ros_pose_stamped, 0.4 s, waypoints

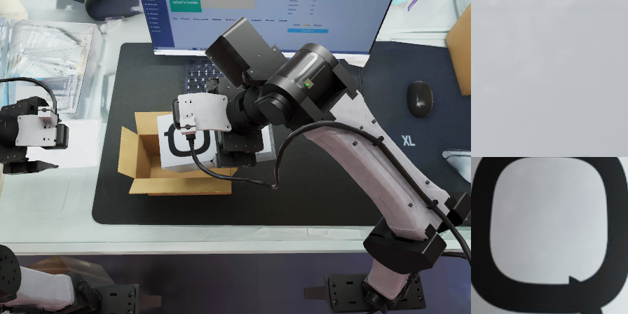R 262 17 296, 12 46 -88, 98 8 18, 92. L 297 333 198, 13 -38 -92, -99 3 -16, 88. Camera 8 -2 865, 35 -2 -94, -5 -100 1
right_pose: {position: {x: 0.2616, y: 0.0171, z: 0.2956}, orientation: {x: -0.642, y: -0.726, z: -0.221, w: 0.112}}
right_gripper: {position: 0.0921}
left_pose: {position: {x: 0.2970, y: 0.3331, z: 0.1980}, orientation: {x: 0.672, y: -0.712, z: 0.187, w: 0.083}}
left_gripper: {position: 0.0880}

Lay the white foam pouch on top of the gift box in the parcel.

right_pose: {position: {x: 0.2787, y: 0.0618, z: 0.3003}, orientation: {x: -0.644, y: -0.709, z: -0.275, w: 0.089}}
right_gripper: {position: 0.0514}
left_pose: {position: {x: 0.2932, y: 0.3230, z: 0.2113}, orientation: {x: 0.663, y: -0.714, z: 0.208, w: 0.086}}
left_gripper: {position: 0.0772}
